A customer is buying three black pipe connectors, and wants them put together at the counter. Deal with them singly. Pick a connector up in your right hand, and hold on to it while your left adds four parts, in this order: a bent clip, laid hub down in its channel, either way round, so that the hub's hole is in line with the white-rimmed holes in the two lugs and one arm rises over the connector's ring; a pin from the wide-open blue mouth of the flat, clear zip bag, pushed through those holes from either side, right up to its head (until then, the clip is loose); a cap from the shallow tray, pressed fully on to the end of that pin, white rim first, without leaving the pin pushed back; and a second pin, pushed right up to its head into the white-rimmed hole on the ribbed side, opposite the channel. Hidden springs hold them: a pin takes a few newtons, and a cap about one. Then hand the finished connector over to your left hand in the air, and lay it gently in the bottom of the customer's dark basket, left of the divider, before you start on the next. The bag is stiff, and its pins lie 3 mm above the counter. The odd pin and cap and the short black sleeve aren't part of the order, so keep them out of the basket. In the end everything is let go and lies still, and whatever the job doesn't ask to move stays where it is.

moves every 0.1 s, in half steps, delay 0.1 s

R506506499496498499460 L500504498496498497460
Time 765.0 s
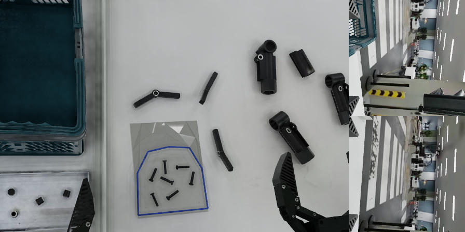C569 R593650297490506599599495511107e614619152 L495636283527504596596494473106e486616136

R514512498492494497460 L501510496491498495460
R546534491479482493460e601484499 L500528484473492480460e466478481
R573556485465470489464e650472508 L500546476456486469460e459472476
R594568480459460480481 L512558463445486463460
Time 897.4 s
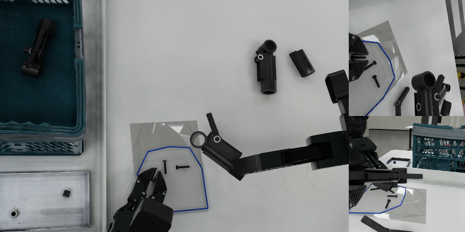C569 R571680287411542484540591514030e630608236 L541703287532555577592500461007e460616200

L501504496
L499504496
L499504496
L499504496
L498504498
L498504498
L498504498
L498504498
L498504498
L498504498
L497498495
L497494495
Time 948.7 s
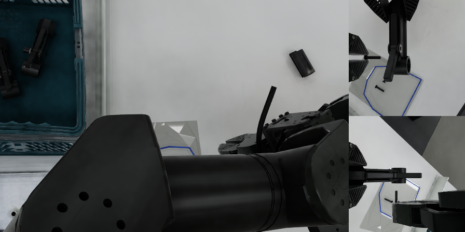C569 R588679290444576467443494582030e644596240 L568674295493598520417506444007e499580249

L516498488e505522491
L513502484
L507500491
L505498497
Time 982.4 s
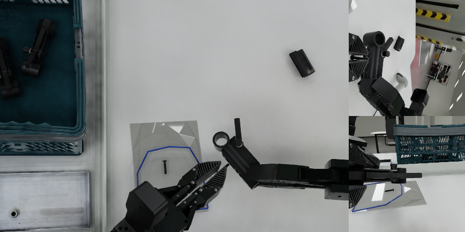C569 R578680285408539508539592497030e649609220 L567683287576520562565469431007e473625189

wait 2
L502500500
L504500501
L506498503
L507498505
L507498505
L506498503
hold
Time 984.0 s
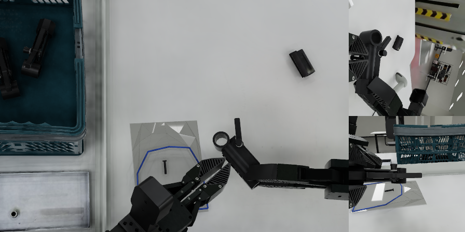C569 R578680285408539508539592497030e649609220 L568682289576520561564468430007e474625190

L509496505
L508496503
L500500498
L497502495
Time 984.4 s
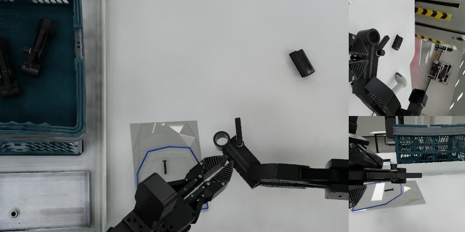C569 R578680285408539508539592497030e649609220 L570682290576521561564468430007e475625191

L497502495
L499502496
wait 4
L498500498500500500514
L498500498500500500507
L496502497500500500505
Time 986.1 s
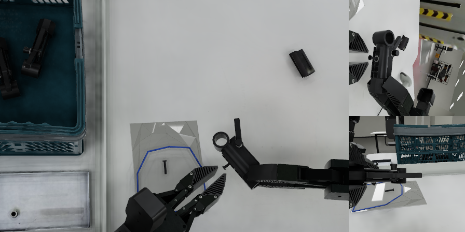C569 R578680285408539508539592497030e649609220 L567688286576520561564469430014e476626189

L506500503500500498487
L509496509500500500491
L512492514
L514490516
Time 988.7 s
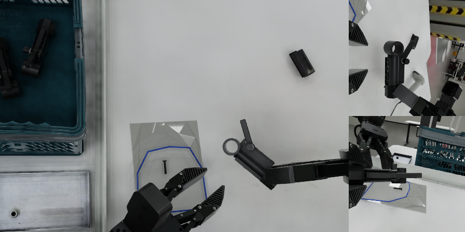C569 R586677284412546488541586531030e652601229 L563685282577535554563473427040e464621190

R563480511545438482490 L489436492493520531500
R549484513549434481490 L497448493493520535500
R540490514551428481490 L503458496490520537500
R508498515551428483490 L512470502491520533500
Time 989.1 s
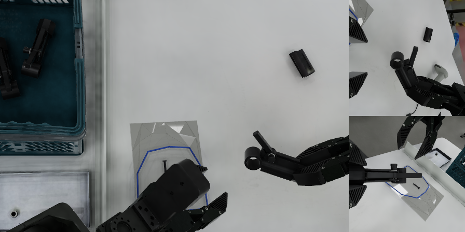C569 R597675286430564469526563573030e655593234 L561677279571558539558482421046e455613200

R487510516549432483490 L517482509493520531500
R471514516547436485490 L517492507493518531500
R465516517545438486490 L517492509494516529500
R465516517543438486490 L519506511495512521500
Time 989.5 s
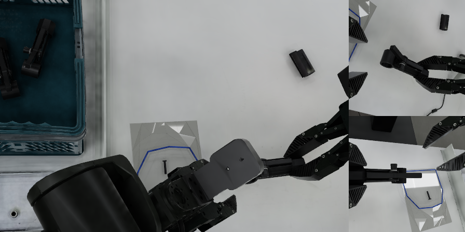C569 R595678289456583466490533594030e653590237 L564674278560576526550489414046e461610215

R465514517541440486490 L522516513498508516500
R472510512532454491490 L523534509497504508500
R480506509523466493490 L527540512
R493504507513482496490 L515534506
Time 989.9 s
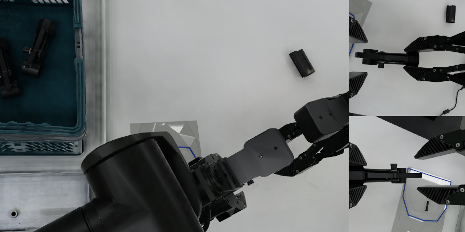C569 R590681291475594476457511590030e651590240 L568678281554581521547492412046e470609223

R495498505504494501490 L510520501e517510496
R501498506 L506508501
R503498507 L503504496
R501498506
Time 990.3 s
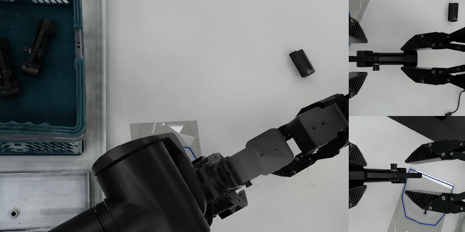C569 R589682291477595478453509588030e651590240 L570682282554581521547492412046e473610223

R501498506
R501498506
R503498507
R503496507
R503498505
R502498502
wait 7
L502504500
L504508501
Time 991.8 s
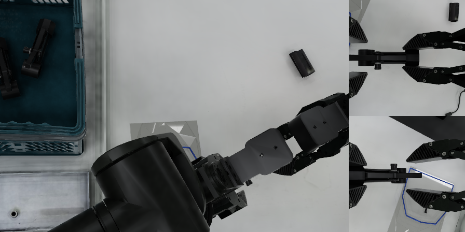C569 R589681292477595478453509588030e651589240 L570682282554581521547491412046e473610223

L514524504
L521540505
L522544501
L516538500498500498500
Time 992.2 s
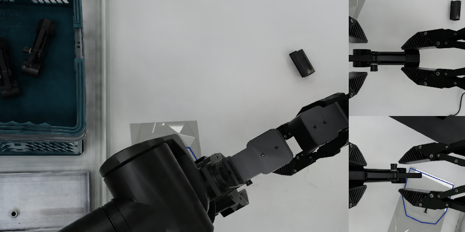C569 R589681292477595478453509588030e651589240 L573687283554581521547491412046e476611223

L510522500
L502512500
L502502500500500500460
L500500500500500500460
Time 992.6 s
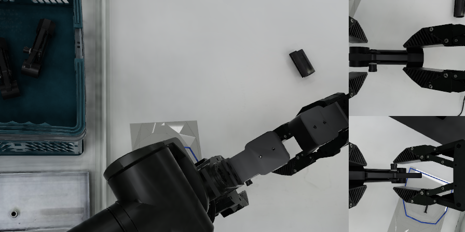C569 R589681292477595478453509588030e651589240 L575691283555581520547490412042e478612223

L500500500502500500463
L502500500500500500471
R500500502500500500523 L502500500500500500471
R500500502500500500523 L502500500500500500471
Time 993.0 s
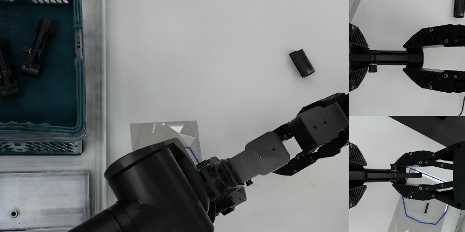C569 R589681292477595478453509588030e651589240 L575691283555581521547490412030e478612223

R500500500500500500521
R500500500500500500510
hold
hold
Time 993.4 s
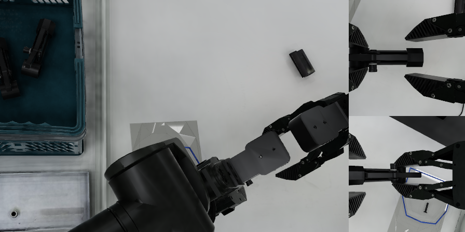C569 R589681292477595478453508588052e651589240 L575691283555581521547490412030e478612223

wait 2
R502496500 L498500500
R504490503 L496500497
R507468505 L483496491
R509450509 L470496485
R510434514 L453480503499490504490
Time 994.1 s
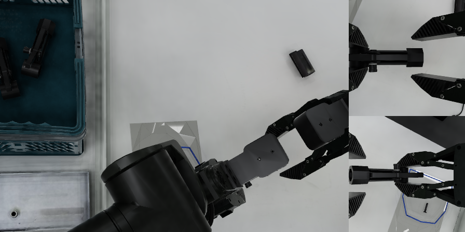C569 R590677292477595478452509588052e652588240 L573691282555581520547490412030e476612222

R510428514 L448464523499480504490
R512426516 L432432550501466506490
R512428514 L410420561499456510490
R510438514 L404406573501454508490
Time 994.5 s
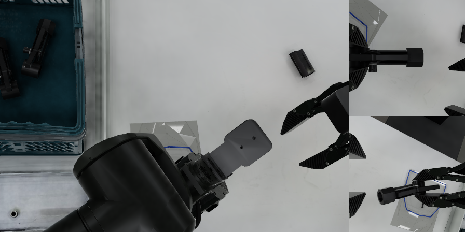C569 R592664294477595478452509588052e655583241 L560683286546584528562492422030e473613220

R508448511 L404404573501454506490
R505470507 L402406570499450506490
R504486503 L401408570497448506490
R500496498 L400422562492436501490
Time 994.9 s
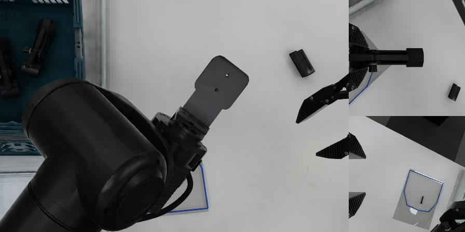C569 R593655296477595479452508588052e657579241 L541665299529587540584497447030e478615219

L386428562488422502490
L398446543481408491490
L400460532476394484490e417468504
L405484514474398486490e372442507
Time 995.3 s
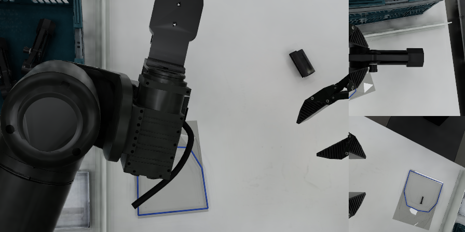C569 R593655296477595478453508588052e657579241 L526653308512590543599490492030e480612223

L420492504476402486490e368418517
L421494502476400486490e383402527
L413496503474394486490e404394534
Re501488504 L408496504474388484490e430394538
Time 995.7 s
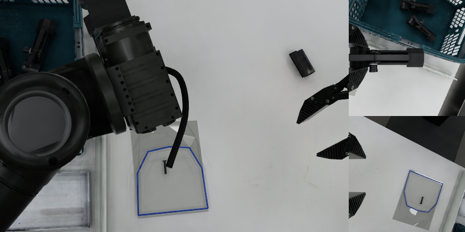C569 R593655296477595478453508588052e657579241 L515650310501594533587483546030e462602225

Re503488505 L406494506474386484490e453402542
R504500503 L408490508474388484490e474412541
L413486511478394487490e492426541
L421482516482404487490
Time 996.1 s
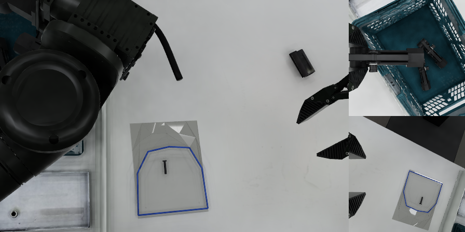C569 R593654296477595478452509588052e657578241 L502650310497599514535488593030e455587232

L435482517484414487490
L452506511486428488490e520476525
L458524512489440490490
L473570508493466495490
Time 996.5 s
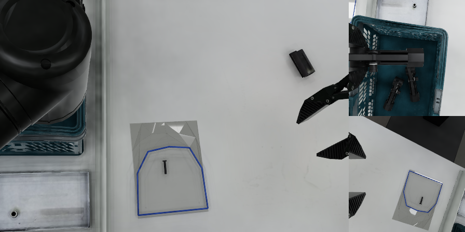C569 R593655296477595478452509588052e657578241 L490650313503600501477499597030e458581237

L487606504496486497490
L497634493496494499490
L497638493
L497636491
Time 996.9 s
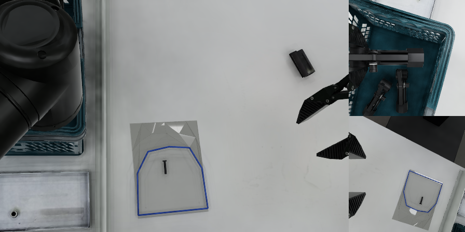C569 R593655296477595478452508588052e657578241 L488670314504600500467501594030e465588237

L497634491
L495606493e561542497
L495580493e559530501
L499552494
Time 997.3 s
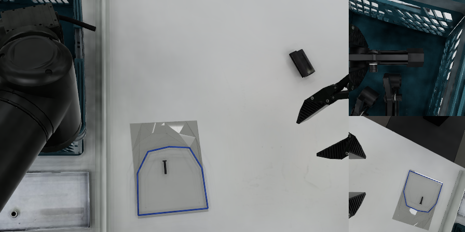C569 R593655296477595478452508588052e657578241 L488694314504600500467501594030e475597237

Re502490502 L497532495
Re502488502 L494516499
L496510501
L496504501
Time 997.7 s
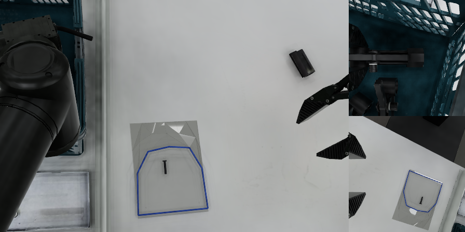C569 R593655296477595478452508588052e658576242 L488700313504600499466502594030e481598238

hold
hold
hold
hold
hold
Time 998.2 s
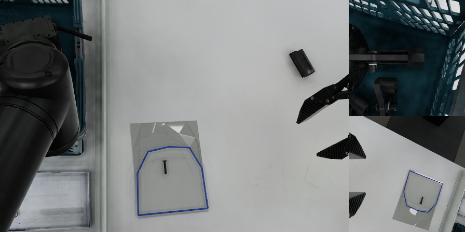C569 R593655296477595478452508588052e658576242 L488700313504600499466502594030e481598238

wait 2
L500500500500500500514
L500500500500500500512
L500492500500500500511
L500482500500500500505
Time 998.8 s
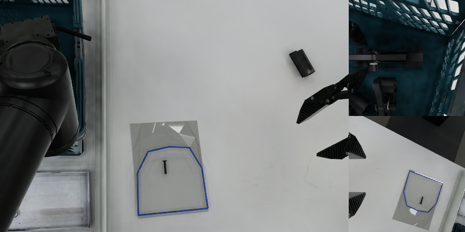C569 R593655296477595478452508588052e658576242 L488700313504600499466502594038e480598238

L500440500
L502402500
L503372507
L507356509
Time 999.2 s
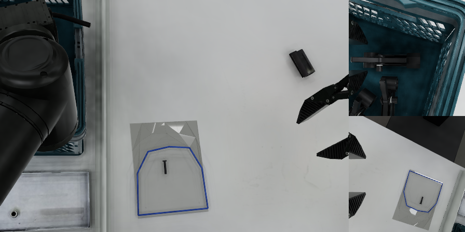C569 R593655296477595478452508588052e658576242 L487686312504600498465504593041e472596236

L505350509
L505350509
L505362509
L503374509
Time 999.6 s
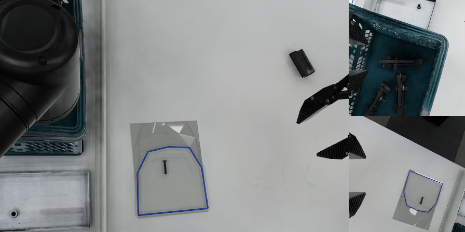C569 R593655296477595478452508588052e658576242 L488658312505600498465504594041e462586237

L497414508
L495450507
L498484500
L500492500
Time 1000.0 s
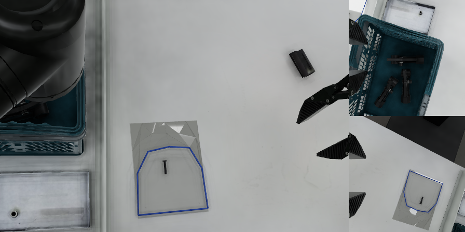C569 R593655296477595478452508588052e658576242 L488643313504600499466502594041e458575239

hold
hold
hold
hold
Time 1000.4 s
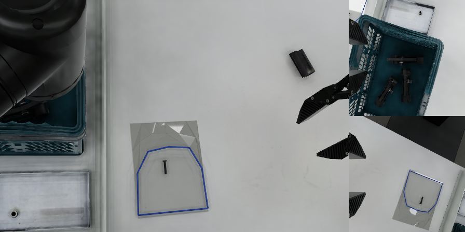C569 R593655296477595478452508588052e658576242 L488643313504600499466502594041e457575240

hold
hold
hold
hold
